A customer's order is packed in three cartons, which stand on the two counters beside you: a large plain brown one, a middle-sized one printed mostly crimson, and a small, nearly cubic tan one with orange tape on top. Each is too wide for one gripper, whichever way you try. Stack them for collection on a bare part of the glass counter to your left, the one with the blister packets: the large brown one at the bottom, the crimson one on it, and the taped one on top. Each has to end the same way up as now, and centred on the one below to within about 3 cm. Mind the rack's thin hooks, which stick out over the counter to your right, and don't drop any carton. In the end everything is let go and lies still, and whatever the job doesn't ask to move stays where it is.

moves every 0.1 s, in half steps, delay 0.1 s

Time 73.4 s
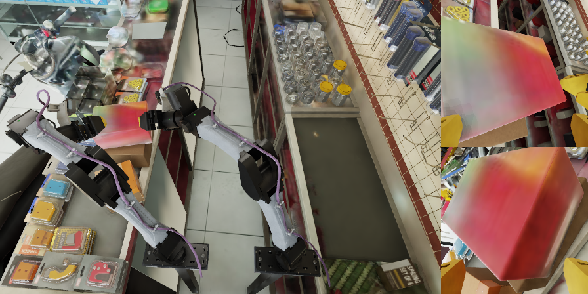C556 R446682391420553530560561552070 L404673380547549573579439490079

R505500439514496502490 L493484424491488529487
R496516432512492503490 L499506426487492528487
R499538420510492499494 L501532417481492524493
R497534442506494499500 L493524436485494524500
R489528443506492501490 L491528437486494522487
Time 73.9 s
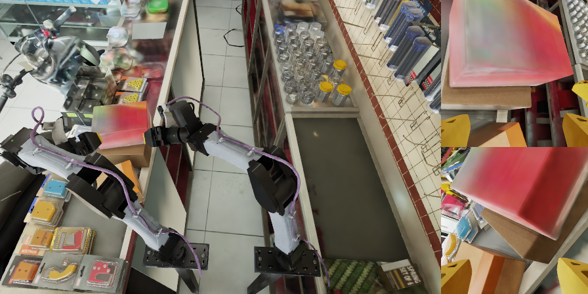C556 R447685377418550528556558559060 L403677366538556573581441503067

R481524440508490503490 L495530436486496522487
R479534422506486503494 L497540422482494518493
R481526438504490502500 L495524438486496520500
R481526438502488504500 L495522436488496517500
R478526434503486506500 L498524432488496516500
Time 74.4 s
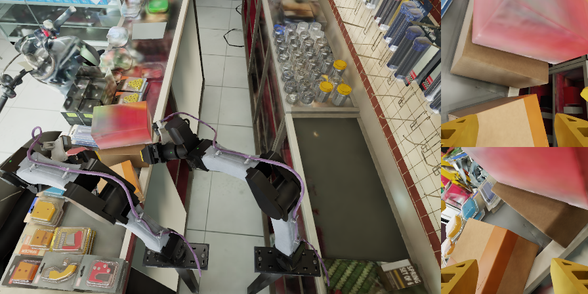C556 R443689367416548524551557564050 L402685357535561571580441511054

R476534418501480508500 L501532417485492512500
R478530428499484506500 L500522432487494514500
R483540440495484507500 L504526443489498507500
R486552449493484509500 L507532453490502501500
R488574447487482508500 L510544448489502493500
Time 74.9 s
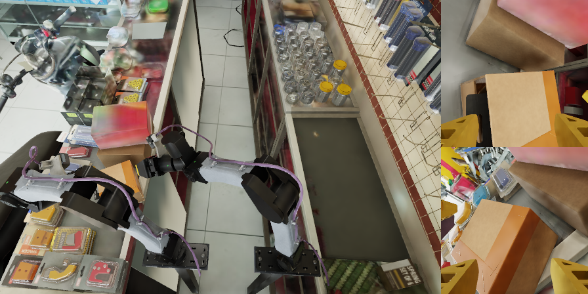C556 R439693357412544518543558570050 L402692346532563571577439520054

R485596439485480506500 L509556443488502485500
R482610450484486500500 L518570464484508488500
R483624460483492494500 L530576484483516492500
R488620469485496492500 L534568496482518498500
R493608475487498493500 L524560499484518504500
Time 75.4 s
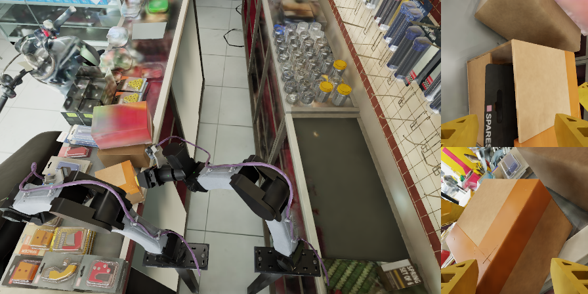C556 R436703352409541512536560571050 L403701341536563569571434523054

R497596478489500493500 L515552494486514504500
R503594475486500487500 L511538489488510503500
R509594473484498484500 L509526487488508503500
R511594471484498482500 L509524487488508503500
R513592470484498482500 L509524487488508503500
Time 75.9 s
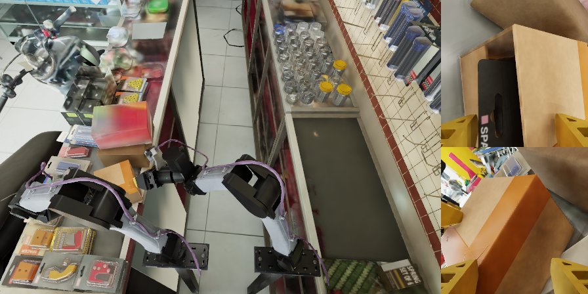C556 R434705353407536513533561572050 L404706342539564566572434522054

R513582472484498482500 L509518487490506503500
R513572474486498483500 L509514487490506503500
R513564476486498483500 L509512487490506503500
R511560477486498485500 L508510485490506503500
R511554477488498485500 L506506485490506503500
R512548479488498487500 L506504485493506505500
R512542479488498487500 L506502485493506505500
R512538481488498487500 L507500487493506505500
R512540481488498487500 L507500487493506505500
R512540479488498487500 L507500487493506505500
R512540481488498487500 L507500487493506505500
R512540481488498487500 L509500487493506505500
R512540481488498487500 L507500487493506505500
R512540481488498487500 L507500487493506505500
R512540479488498487500 L507500487493506505500
R512538481488498487500 L507500489493506505500
R512538481489498489500 L507500489493506505500
R510536481491498489500 L507500487493506505500
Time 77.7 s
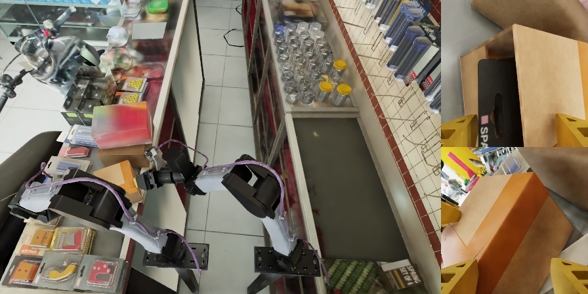C556 R435706353408537512534561572050 L404706342538564566572435522054

R510532481491498491500 L507500487493506505500
R508530483491498491500 L507500487493506505500
R506526483493498493500 L507500487493506505500
R504522485493498495500 L507500487493506505500
R504518485493498495500 L507500487493506505500
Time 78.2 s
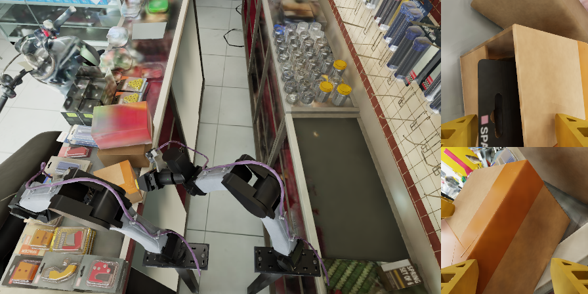C556 R435708352409539512535561571050 L404706342538564566573435521054

R504518485493498495500 L507500489492506503500
R504518485496498496500 L507498489494504503500
R504516485496498496500 L505500491494504503500
R503516488 L503500494
R503514488 L504500496
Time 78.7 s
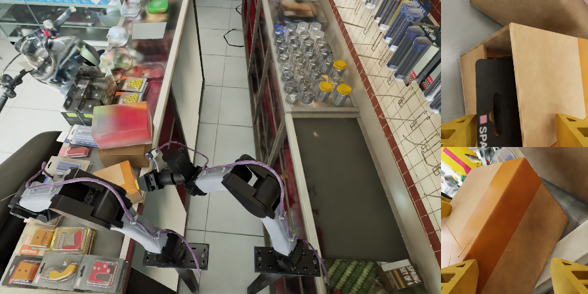C556 R435708352409540511536562570050 L405706342539566565574436521054

R503514488 L504500496
R503514488 L504500496
R503514488 L501500494
R503514488 L502500496
R503514488 L502500496
R503512492 L502500496
R501508494 L502500496
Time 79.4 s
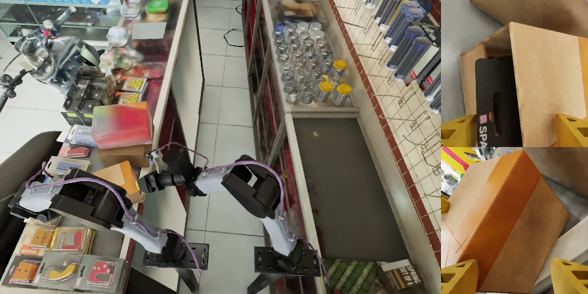C556 R436709351409541511536562570050 L405706341539566564574436521054

R500504496 L502500496
R500504496 L502500496
R500504496 L502500496
R500504496
R500504496
R500504496
R500504496
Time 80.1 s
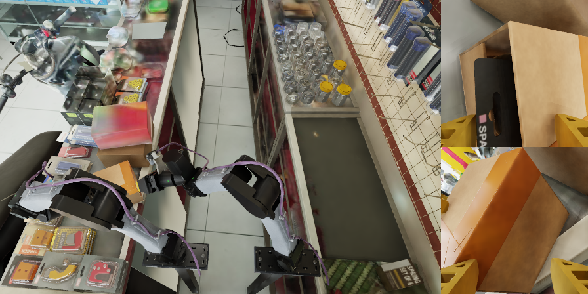C556 R436709351409541511536562570050 L405706341539567563574437521054

R500504498
R500504498
R500504498
R502482498496500502500
R502460498494498505500
R502460498
R500460500
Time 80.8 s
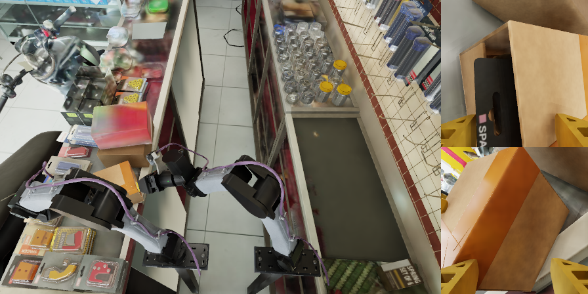C556 R436709350410542509536563568050 L405706341539567563574437521054

R492462503
R486468504
R480468502503500506500
R474468503505500506500
R474466503505500506500
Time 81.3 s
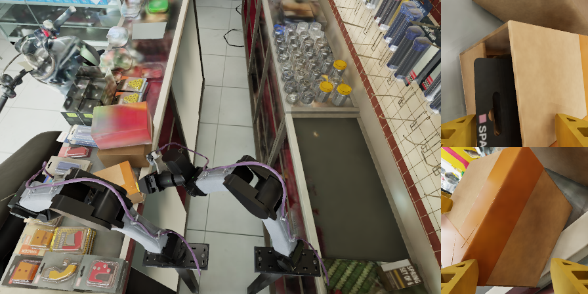C556 R436709350410543508537564567050 L405706341539567563574437522054

R476466505505500507500
R476466505507500507500
R478466505507500509500
R478466505507500509500
R479466506507500509500
R478466505507500509500
R478466505507500509500
R478466505507500509500
R478466505507500509500
R478466505507500509500
R479466506507500509500
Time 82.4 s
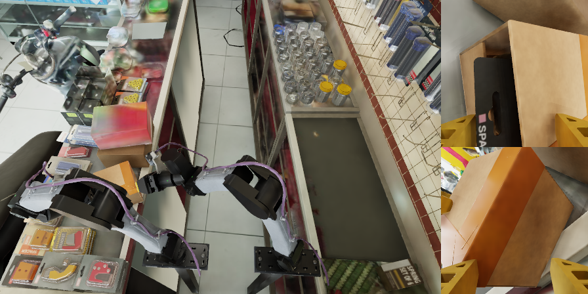C556 R436709349410544508537564567050 L405706341539567563575437522054

R481468506507500509500
R485472508507500509500
R487474508505500509500
R489476507505500507500
R489478507505500507500
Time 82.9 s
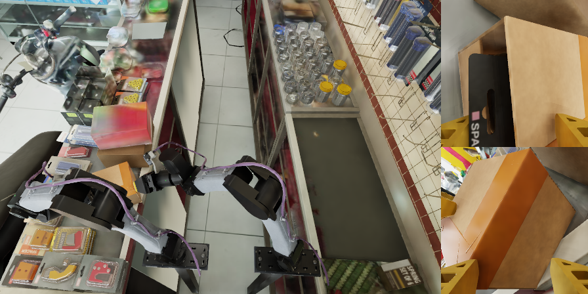C556 R434707349410543508537564567050 L405706340538568563575437522054

R491480507505502507500
R491480507505502507500
R491482507505500507500
R493482509505500507500
R493482509505500507500
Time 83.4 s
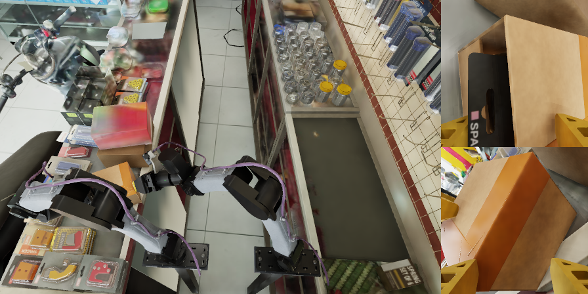C556 R434707349410543508537564567050 L405706340538568563575437522054

R493482509505500507500
R493482509505500507500
R493482509505500507500
R493482507505500507500
R493482507505500507500
R493484507505500506500
R495486507505500506500
R495486507505500506500
R494488505503500506500
R494488505503500506500
R496488504503500506500
R496490504503500506500
R496490504503500506500
R496490504
R496490504
R496490504
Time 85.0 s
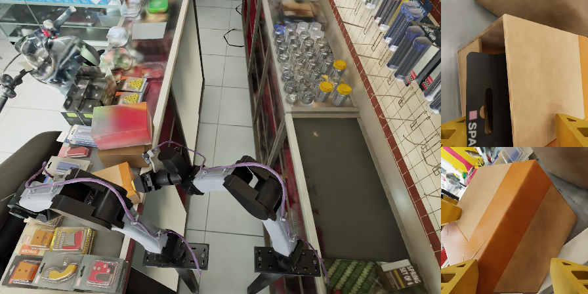C556 R434706349409542509536564568050 L405706340538568563575437522054

R496492504
R496492504
R498496502
R502504502
R510524497495500493500
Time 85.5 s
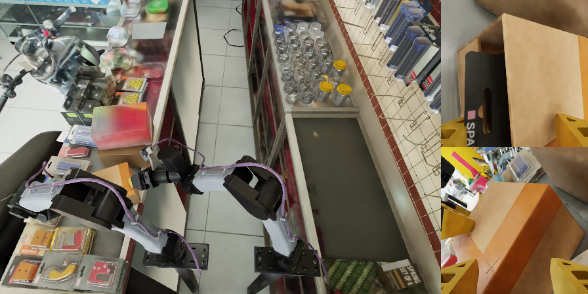C556 R431701351407535510531563571050 L405706340538568563575437522054

R514534496493500489500
R516536496492500487500
R515536494492500487500
R514556482488504481500
R513572472483508476500
R513576474483510474500
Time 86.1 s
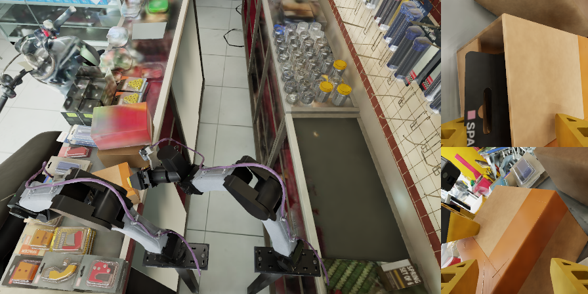C556 R430700349406534509530564571050 L405706340538568563575437522054

R520584486485510472500
R528594501485512472500
R533598508486512469500
R535604506484510470500
R535602506486508469500
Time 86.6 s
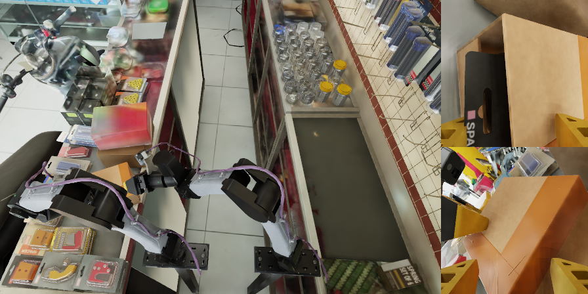C556 R428701346407535509531565569050 L405706340539568563575437522054

R535598504487508471500
R533574506489508475500
R533552508492508479500
R531552508492508479500
R531554508490508479500
R531554508490508479500
R531554508490508479500
R531554507492508479500
R531554507492508479500
R531554505492506479500
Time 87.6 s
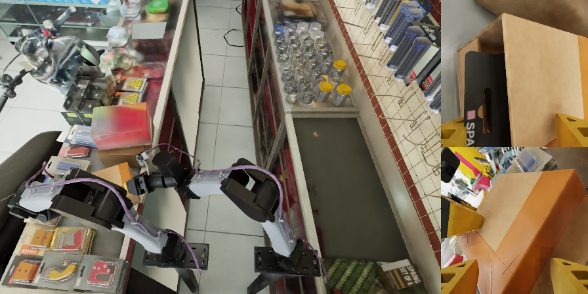C556 R428702346407536509532565569050 L405706340539568563575437522054

R530554503490506479500
R530554503490506479500
R529552503490506479500
R529552503490506479500
R529552503492506479500
R529550503492506481500
R529550503492506481500
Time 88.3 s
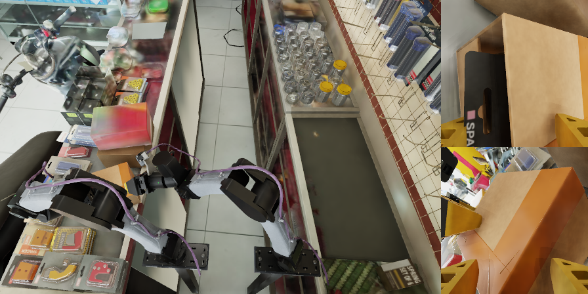C556 R429703346407537509533565569050 L405706340539568563575437522054

R529550503492506481500
R529550503492506481500
R529550503492506481500
R529550503492506481500
R527548503492506481500
R522540501492504485500
R520534502494504487500
R520532502494504487500
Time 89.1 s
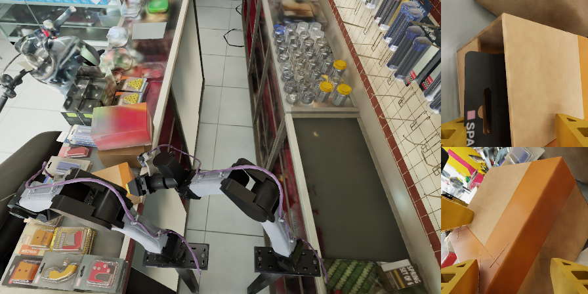C556 R430705346409539510535565567050 L405706340539568563575437522054

R520532502494504487500
R520532502494504487500
R520532502494504487500
R520532502494504487500
R518532502494504487500
R516530500495502489500
R514530500495502489500
R512530501495502489500
R512530501495502489500
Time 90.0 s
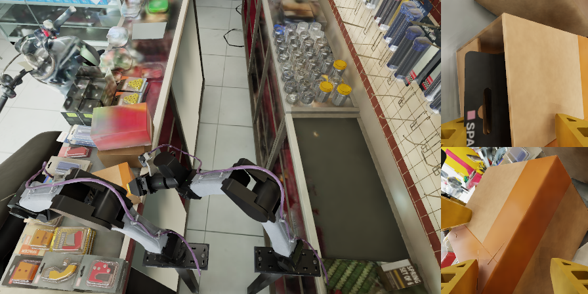C556 R431705346409540510536565567050 L405706340539567563574437522054

R512530501495502491500
R512528501495502491500
R512528501495502491500
R512528499495502491500
R512528499495502491500
R512528501495502491500
R512528501495502491500
R510528499495502491500
R498522484497500494500 L512488499501502494500
R484516470498500496500 L524478495501506490500
R481490458498496502500 L531466490501506488500
R478466452501494508500 L535456486500506486500
R475446444503486512500 L541442487500502482500
R471428443504482518500 L547430491501500478500
R475414461506476521500 L534420498506490485500
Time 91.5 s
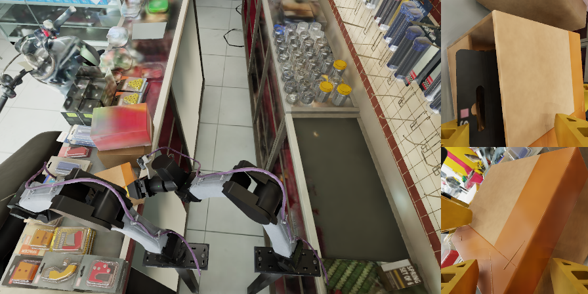C556 R430705343410542511539564566050 L409704339544565561571432521054

R474398471509470525500 L530408503511480487500
R474386469509464527500 L529390505513472490500
R470372469512458531500 L529376507515466494500
R470354469512456533500 L531372507515462494500
R468360469514462535500 L529398507515470492500
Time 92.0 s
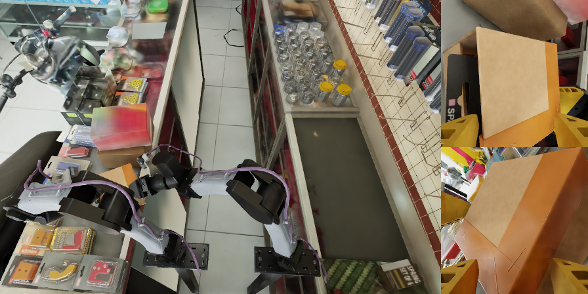C556 R431702343410543502533566567050 L411693338537563568568431527054

R472354469514462533500 L525404505513468494500
R481354474514464531500 L519402506514466496500
R490350483511466527500 L521384506516464502500
R501348492511470527500 L530370517519468504500
R507348493509474525500 L541366525519474504500
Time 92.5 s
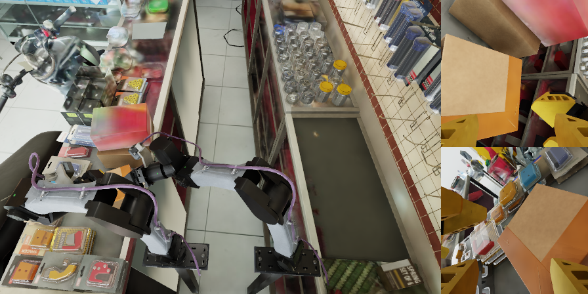C556 R430685343407536491519567572050 L414679338525560576562430535054

R512346499509484523500 L542362535519480504500
R515344506509492523500 L537356542521486508500
R512340521509502523500 L526354553521492508500
R508338533511508523500 L519358562521496504500
R493374545506512517500 L510374569519502506500
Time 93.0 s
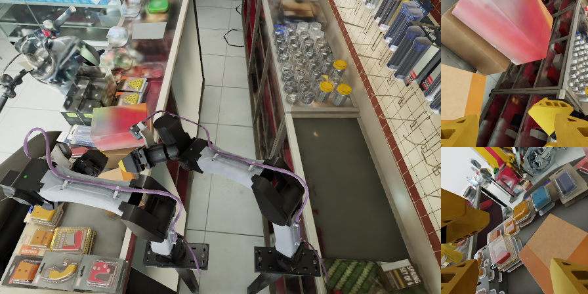C556 R433667348405531493516566573050 L418662345519557580562430536054

R482414554503516512500 L504390574519504506500
R477450547501514508500 L497418561516504502500
R470468556501516508500 L490432568515506504500
R465478564501520506500 L487434576517510508500
R465476564501520508500 L489436576517512510500
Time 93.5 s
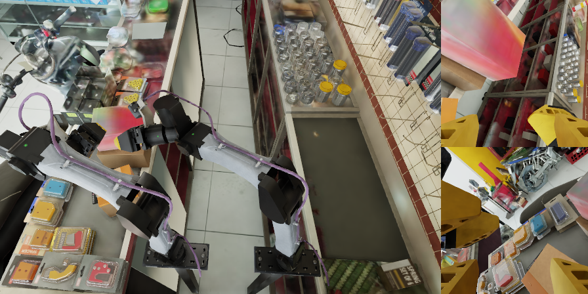C556 R432654358404527504521566572050 L419649357523554581563428530054

R466470568503520510500 L485444580517514512500
R464468573505520511500 L484450584517514512500
R464474569505518511500 L485454580519514512500
R464490573505518509500 L488460584519514512500
R464500575505518509500 L486464584519512512500
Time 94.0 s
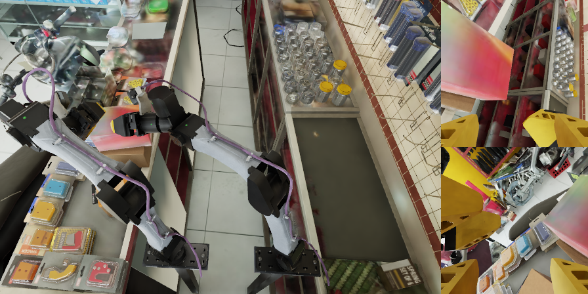C556 R428653372406527519532565568050 L416648374533553578565427522054

R465500564505514509500 L489460576519510512500
R467502566505512509500 L489470576517510512500
R470502568505508511500 L487478578516508512500
R472492552507504511500 L489474560516506514500
R475494545505500509500 L492486557514504513500
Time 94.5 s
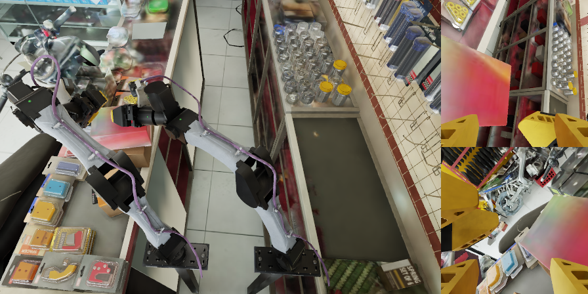C556 R425657383408527528538565566050 L414651387538552576567427516054

R472490539505494509500 L490496555514500513500
R479492529507496511505 L488498540514498518500
R490506517509498511505 L486506522515494522500
R482530516502508504522 L483496510511488527516
R468532520502514498519 L485466508512482537516
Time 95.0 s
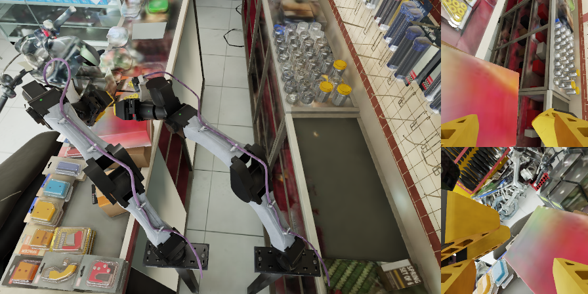C556 R426664391410530531543565562063 L414664394540555573565426519061

R493488525506512503510 L482408502519486540508
R521476528507506505500 L481376496522492536500
R537474520505500507500 L481374494521496528500
R541426503505498507500 L493360471516496520500
R536354484510496513500 L502368449509498511500
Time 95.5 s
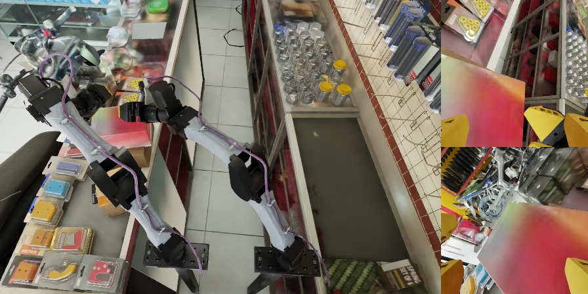C556 R432671398415537538553564555073 L412650394528555579574435518069

R514334468516492518520 L503408453505498506524
R502342466521490522520 L510448467502500502524
R513376452516490518511 L513480456502498502513
R520412445512488515500 L504476451509494509500
R526428443510488513500 L497464442516490518500
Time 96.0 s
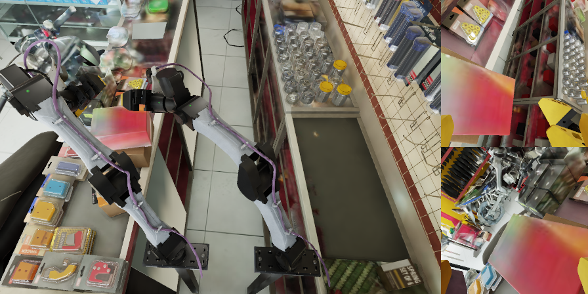C556 R438656395415535540553564556092 L411647386529558576569433525092

R520426447512488515500 L498428446528490531500
R509420457516488516500 L502410462533494539500
R504418463516488518500 L501410472531496539500
R500420468516488518500 L498424480528496535500
R499422472516488518500 L496434480524496531500
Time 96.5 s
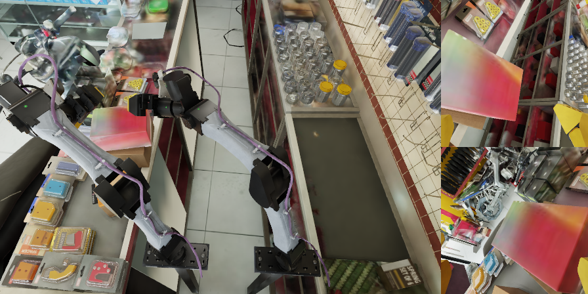C556 R443654389416537539554564554092 L410644378521557580571435527092

R499422472516488518500 L498434480524496530500
R501422472516488518500 L500428480524498531500
R501422474516488518500 L502426480524498531500
R501422474516488518500 L504428479524498531500
R495426478516488518500 L504430485522498530500
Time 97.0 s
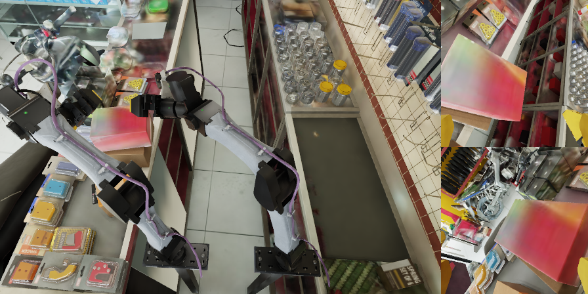C556 R446652387416537539554564554092 L409644375517556581572437528092

R492432479516488518500 L505434489521500528500
R488434481516488516500 L505434493519502526500
R488436483516488516500 L505438493519502524500
R486432483516488518500 L505438493519502524500
R488432483516488518500 L505438493519502524500
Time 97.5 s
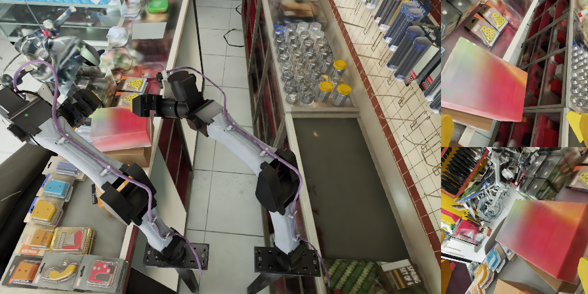C556 R446652387416537539554565554092 L408643375515555582573438528092

R488432483516488518500 L505438493519502524500
R486432483516488518500 L507438493519502524500
R486432483516488518500 L507438495519502524500
R486432483516488518500 L507442495517502522500
R488432483516488518500 L508450497516502518500
R486434483516488518500 L506454497514502517500
R488434485516490516500 L506454497514502517500
